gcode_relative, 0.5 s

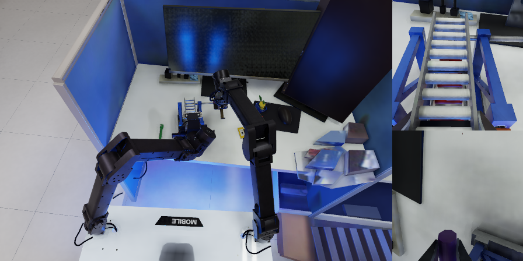R 542 -135 126, 50 7 -86, -85 -12 -51, 13. L 408 -24 126, 91 12 -40, 13 -99 0, 47. Camera -171 -44 946, 56 0 -83, 4 -100 3

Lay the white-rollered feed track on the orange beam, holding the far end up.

T1 G91 G1 X-1.9 Y12.7 Z-0.1 A0.0 B0.0 C0.0 S0.0
T2 G91 G1 X0.0 Y0.0 Z0.0 A0.0 B0.0 C0.0 S32.8
